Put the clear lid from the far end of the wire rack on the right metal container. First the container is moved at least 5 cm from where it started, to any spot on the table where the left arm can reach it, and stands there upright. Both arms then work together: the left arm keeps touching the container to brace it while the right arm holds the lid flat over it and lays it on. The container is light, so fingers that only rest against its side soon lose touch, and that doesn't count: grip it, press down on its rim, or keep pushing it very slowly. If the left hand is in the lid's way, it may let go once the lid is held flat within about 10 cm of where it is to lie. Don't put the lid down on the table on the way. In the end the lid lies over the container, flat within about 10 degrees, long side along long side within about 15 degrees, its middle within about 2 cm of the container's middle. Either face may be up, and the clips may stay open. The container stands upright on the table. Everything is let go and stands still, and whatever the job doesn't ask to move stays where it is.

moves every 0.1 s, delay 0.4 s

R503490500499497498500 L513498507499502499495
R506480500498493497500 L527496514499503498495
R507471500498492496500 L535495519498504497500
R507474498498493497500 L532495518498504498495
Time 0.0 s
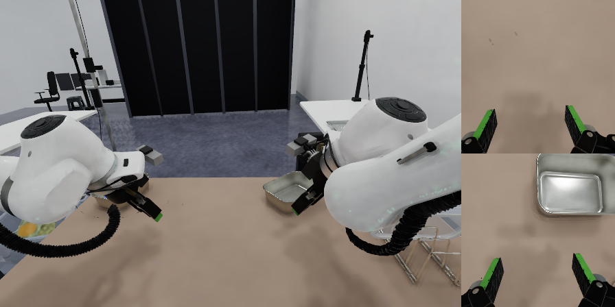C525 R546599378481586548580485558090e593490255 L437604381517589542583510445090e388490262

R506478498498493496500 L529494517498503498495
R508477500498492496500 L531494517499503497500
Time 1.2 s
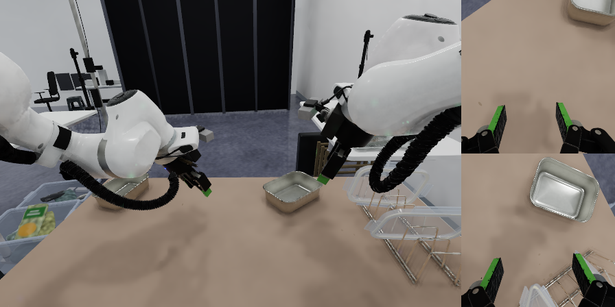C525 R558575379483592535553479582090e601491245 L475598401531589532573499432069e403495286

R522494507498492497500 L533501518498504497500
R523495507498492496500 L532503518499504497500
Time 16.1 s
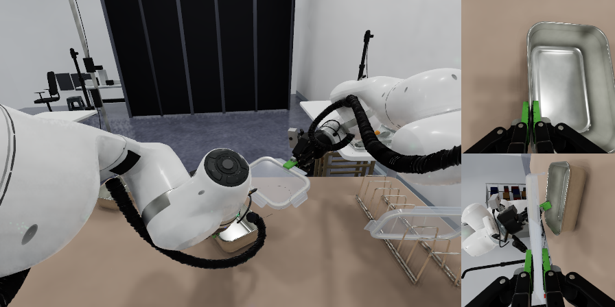C525 R537587405420523444515597518013e592539332 L483615371486586549585485550007e434506251

R482509496498502502490
R487508497498502503490
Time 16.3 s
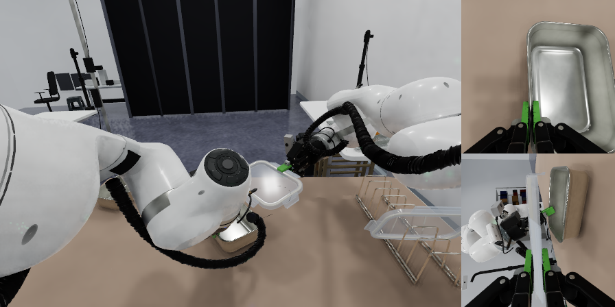C525 R532591406418516445512599511013e591542333 L483615371486586549585485550007e434506251

R492507497
R494505497
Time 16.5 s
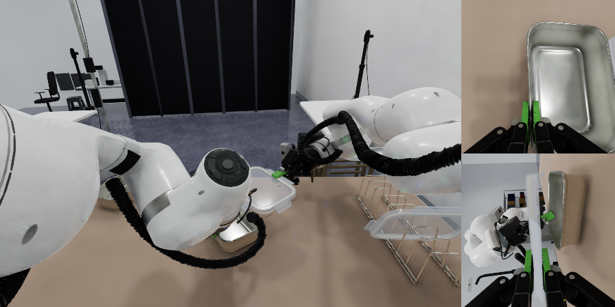C525 R528595405417511446510599506013e590544334 L483615371486586549585485550007e434506251

R492503497
R492503498
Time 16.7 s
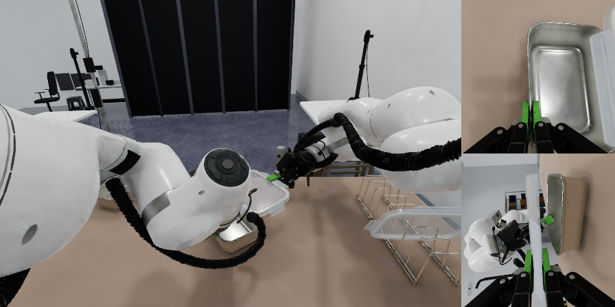C525 R523598404416510447509600504013e588543334 L483615371486586549585485550007e434506251

R495504498
R496503498
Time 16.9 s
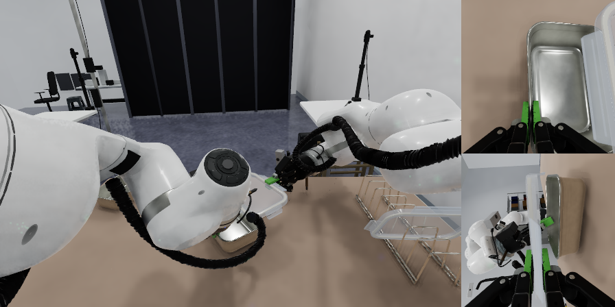C525 R523599403415509447508600503013e588543334 L483615371486586549585485550007e434506251

R495503498
R494502498
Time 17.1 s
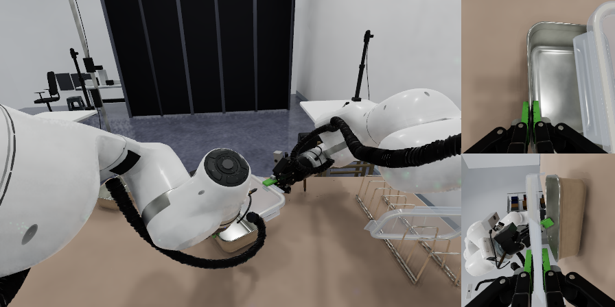C525 R520600402416509447508600504013e587542333 L483615371486586549585485550007e434506251

R497502499
hold
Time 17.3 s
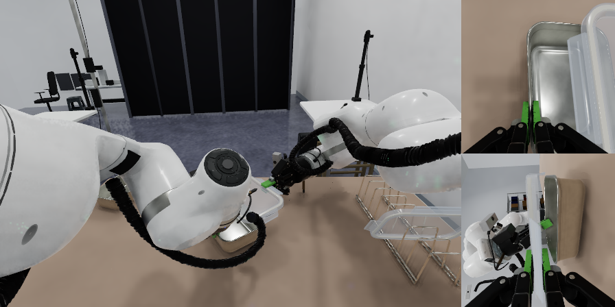C525 R520601402415509447508600503013e586542333 L483615371486586549585485550007e434506251

hold
hold
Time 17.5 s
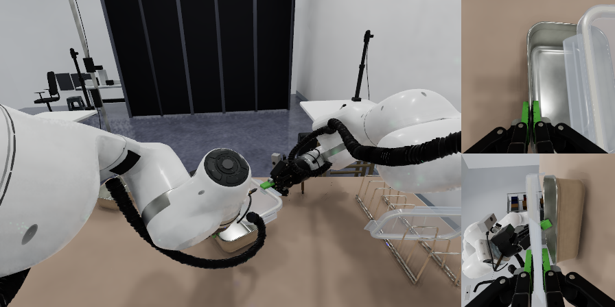C525 R519602401416509447508600503013e586542333 L483615371486586549585485550007e434506251

hold
hold
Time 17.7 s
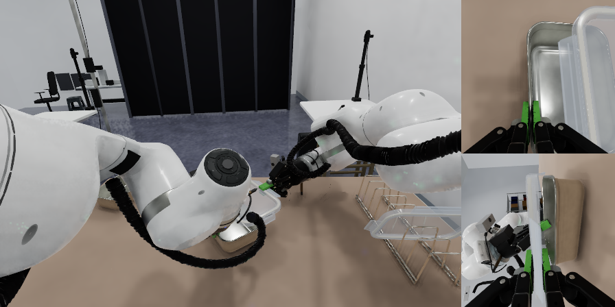C525 R518602401415509447508600503013e586542333 L483615371486586549585485550007e434506251

hold
hold
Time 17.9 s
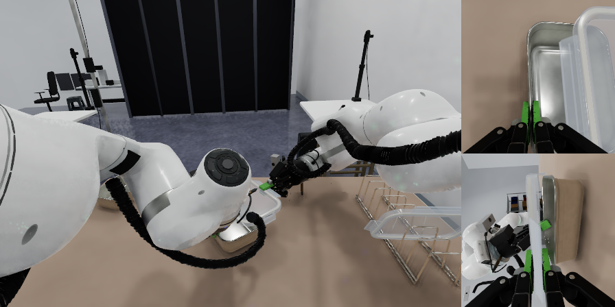C525 R518602401415509447508600504013e586542333 L483615371486586549585485550007e434506251

hold
hold
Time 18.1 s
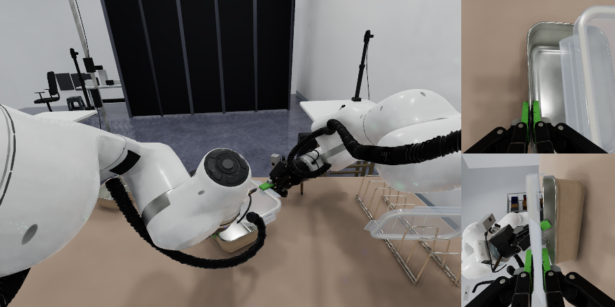C525 R519602401415508447507600504013e586542333 L483615371486586549585485550007e434506251

hold
L500500500500500500516
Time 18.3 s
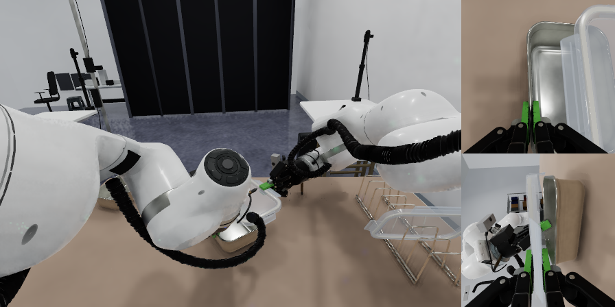C525 R519602401415508448507600504013e586542333 L483615371486586549585485550007e434506251

L500500500500500500516
L500500500500500500516
L500500500500500500508
hold
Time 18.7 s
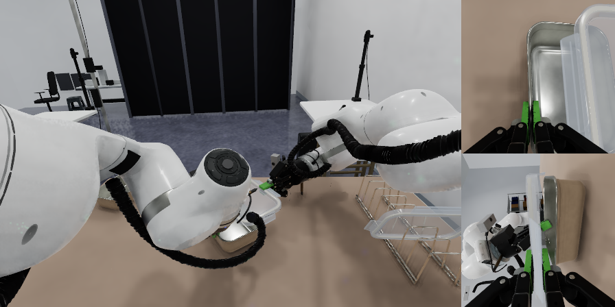C525 R518602401415508448507600504013e586542333 L483615371486586549585485550007e434506251

hold
hold
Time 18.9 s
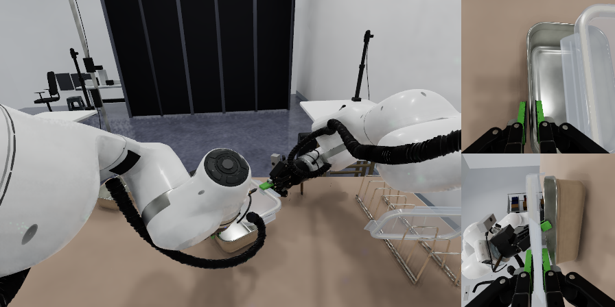C525 R518602401415508448507600504013e586542333 L483615371486586549585485550023e434506251

hold
hold
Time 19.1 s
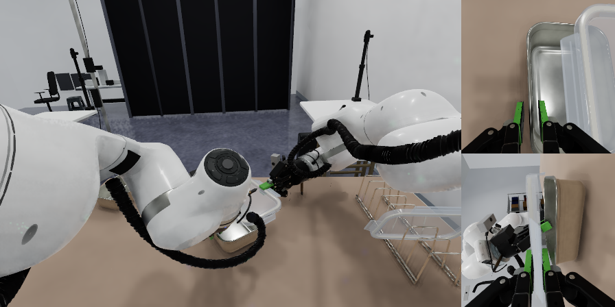C525 R518602401415508448507600504013e586542333 L483615371486586549585485550023e434506251

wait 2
L502491495
L503481489
L503475483
L500475483
R490500494501500499490 L488478484
R480501488502500498490 L478479483
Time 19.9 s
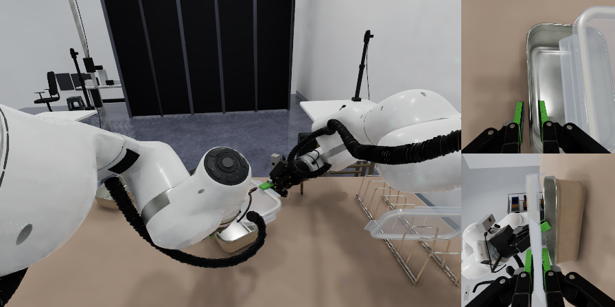C525 R518602401415508448507600504013e586542333 L484613370486586550585484550023e433505250

R482501489 L483489488
R484501489501500498490 L483489489
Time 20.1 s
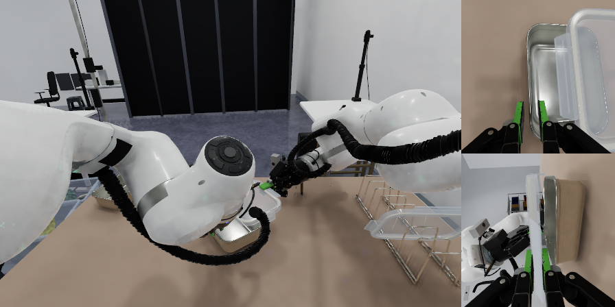C525 R518602401415508448507600504013e586542333 L484607367486586550585485550023e430504246

R488501491501500499490 L481487489
R486502490 L482486487e492509469
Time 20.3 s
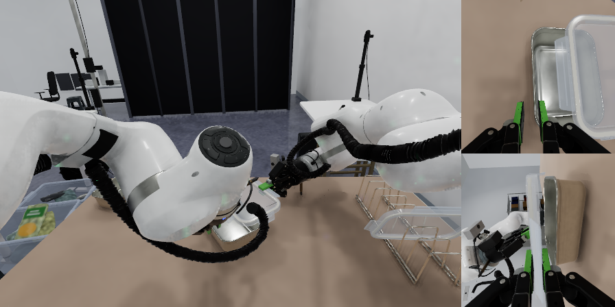C525 R516602400415509448507600505013e585541332 L482603363486586550585485550023e426502243

R487502492501500497490 L487490489e498512470
R493503495 L487493492
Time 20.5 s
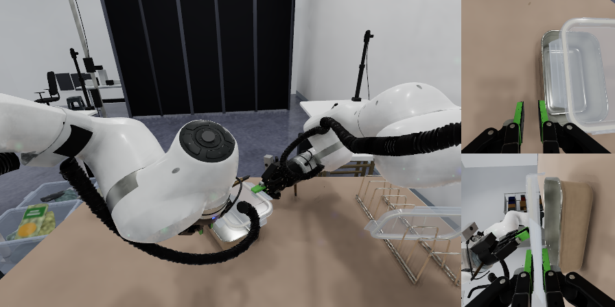C525 R512602397416511447509599506013e583538331 L478600361486586549585485550023e421501239

R496503495501500498490 L488493492
R495503495 L490494494e499509482
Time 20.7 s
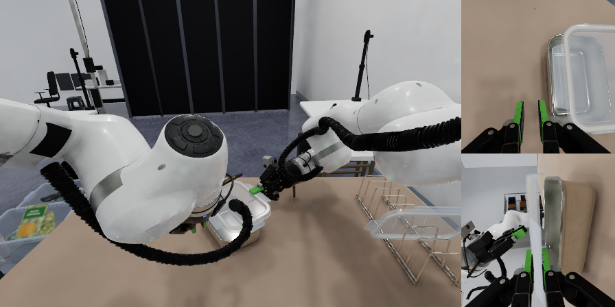C525 R508602395416511447509599507013e581536330 L473597358487586549585484550023e419503233

R495503496 L492495496e506515480
R497502497 L493496496
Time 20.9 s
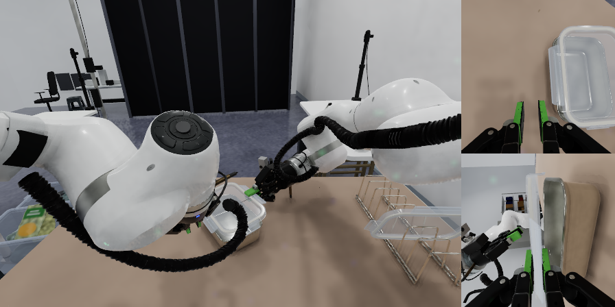C525 R507603394416513448511599507013e580535329 L472595357486586550585485550023e419504229

R499501498501501499490 L497499497
R499503498 Le507509493
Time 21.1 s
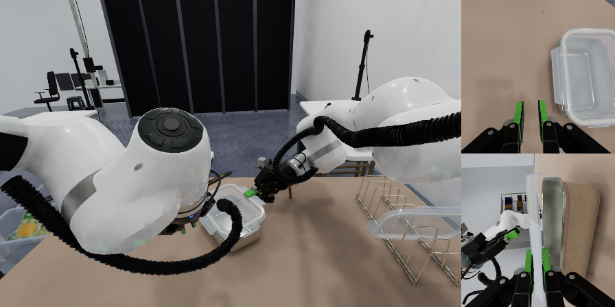C525 R506603394416514448511599507013e580534329 L469594355487586549585485550023e418506226

R499505498501500498490 Le512513490
R499508498501500497490
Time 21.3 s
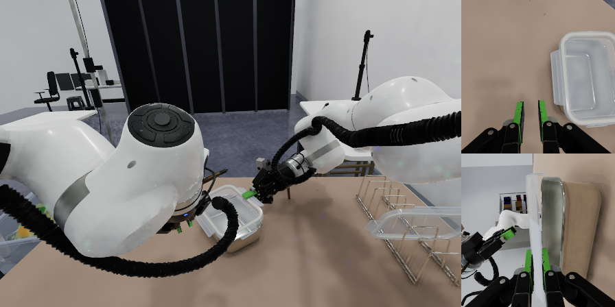C525 R505604393416514447512599508013e579534328 L468593354486586550585485550023e418508222

R500507499
R500503499
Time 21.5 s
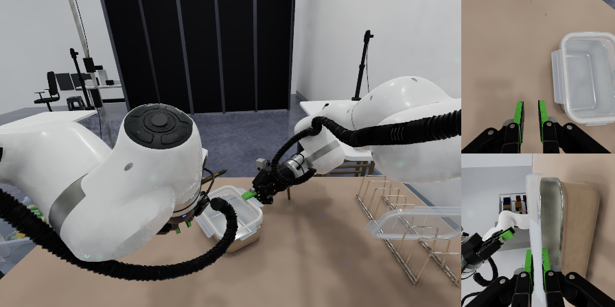C525 R505604393416515448512599508013e579533328 L467592354487586550585484550023e419510220

Le505506496
Le506509493
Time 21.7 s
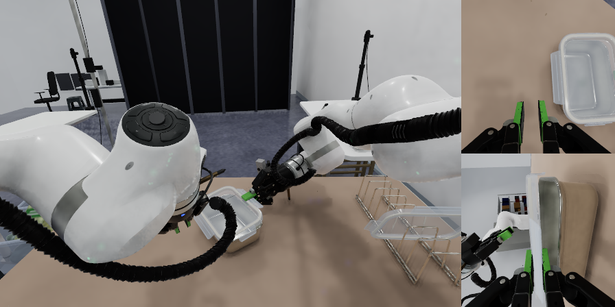C525 R504606393416517448514599509013e579533328 L467592354486586550585485550023e421512219

hold
hold
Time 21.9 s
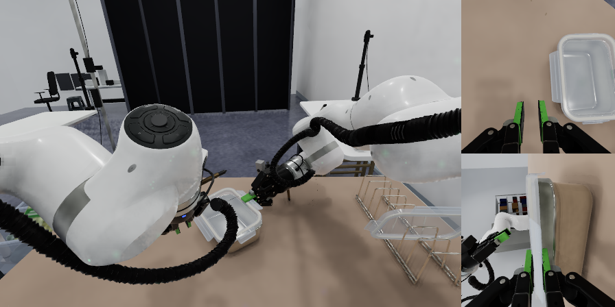C525 R504607393416517449515599509013e579533328 L467592354486586549585485550023e421512218

hold
hold
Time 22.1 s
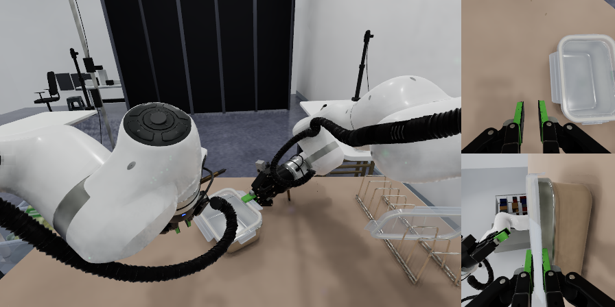C525 R504607393416517449515599509013e579533328 L467592354486586550585485550023e422513218

hold
hold
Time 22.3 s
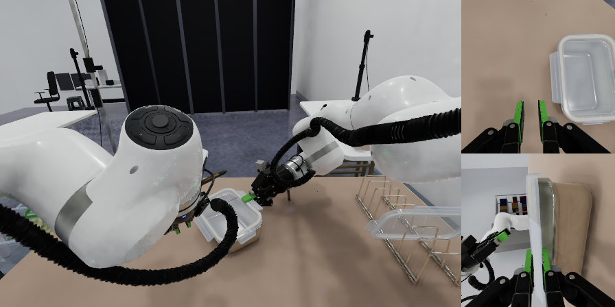C525 R504607393416517449515598509013e579533328 L467593354486586550585485550023e423514217

hold
R500500500500500500514
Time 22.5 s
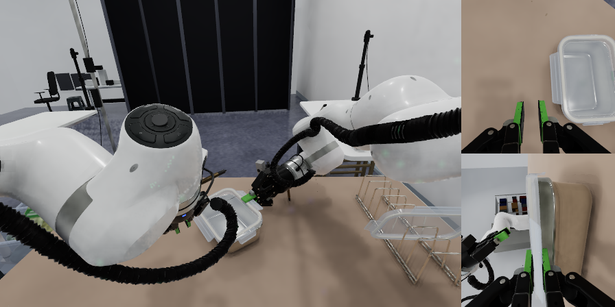C525 R504607393416518448515598509013e579533328 L467592354486586549585485550023e423514218

R500500500500500500508
R500500500500500500508
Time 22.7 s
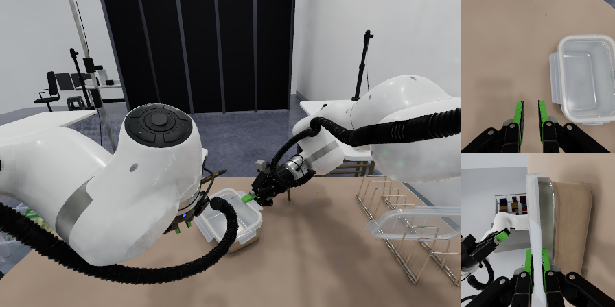C525 R504607393416518449515598509013e579533328 L467592354486586549585485550023e423514218

hold
hold
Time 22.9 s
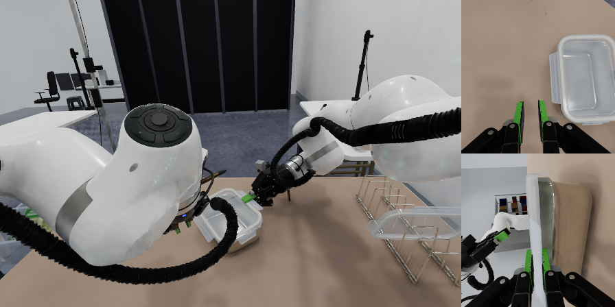C525 R504607393416518449515598509013e579533328 L467592354486586549585485550023e423514217

hold
hold
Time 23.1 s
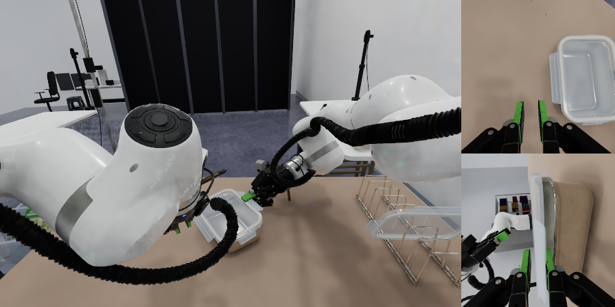C525 R504606393416518448515598509021e579533328 L467592354486586549585485550023e423514217

hold
hold
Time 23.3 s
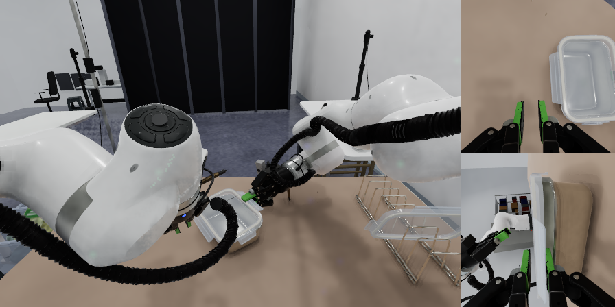C525 R504606393416517449515598509021e579533328 L467592354486586549585485550023e423514217

hold
R505501503
R510501506
R517501510500499500510
R519497512500499500510
R520492514500500500516
R519490513500500500508
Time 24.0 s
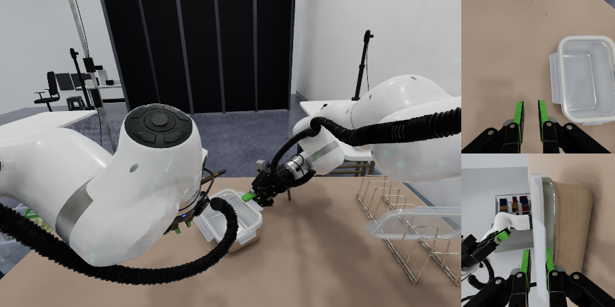C525 R505607393416518449515598509021e579533328 L467592354486586549585485550023e423514217

R515490509500499500506
R515483510
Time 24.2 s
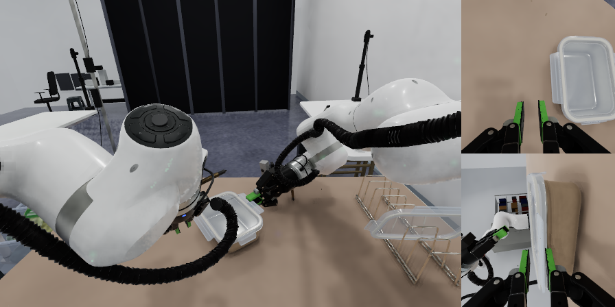C525 R509608395416518448515598509027e580535329 L467592354486586549585485550023e423514217

R517474512
R514479508
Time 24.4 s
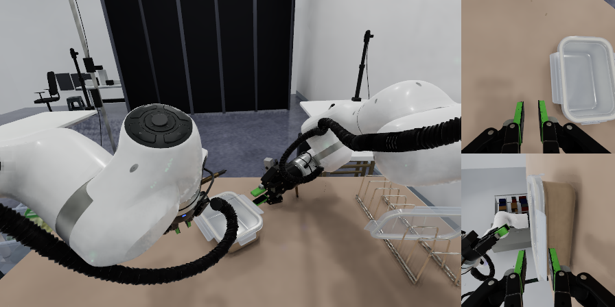C525 R513607398416518449515598509037e582537330 L467592354486586549585485550023e423514217

R506492502
R496501498
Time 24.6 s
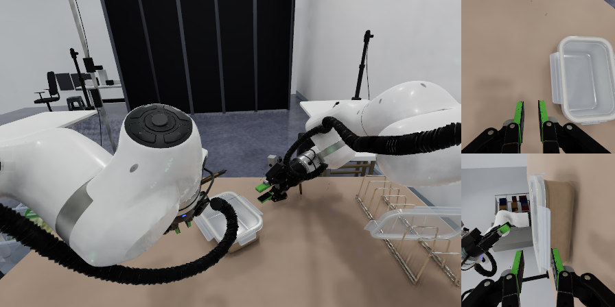C525 R516605400416518448515598509040e584538331 L467592354486586549585485550023e423514217

R496499500
R501495502
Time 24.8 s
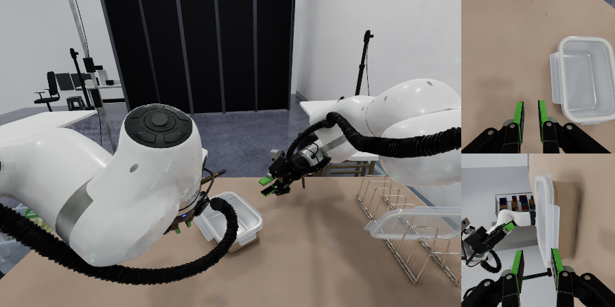C525 R520600402416518448516598509040e586538331 L467592354486586549585485550023e423514217

R502496501
R500497500
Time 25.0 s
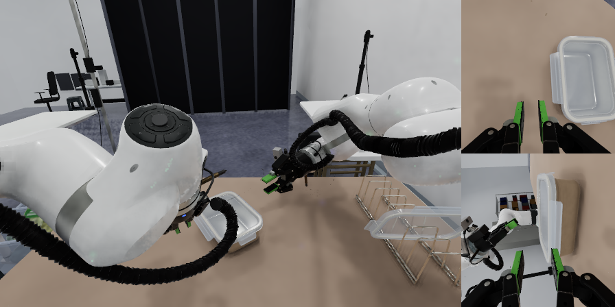C525 R521600402417518448516598509040e586538331 L467592354486586549585485550023e423514217

R498499500
hold
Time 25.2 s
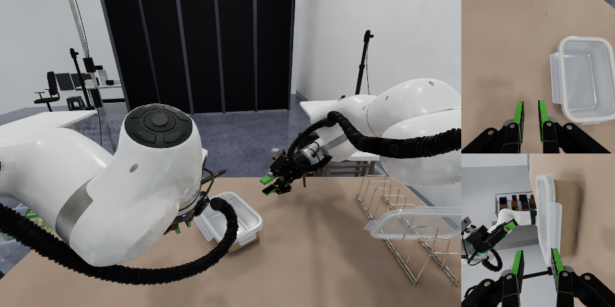C525 R520600402417518448516598509040e586538331 L467592354486586549585485550023e423514217

hold
hold
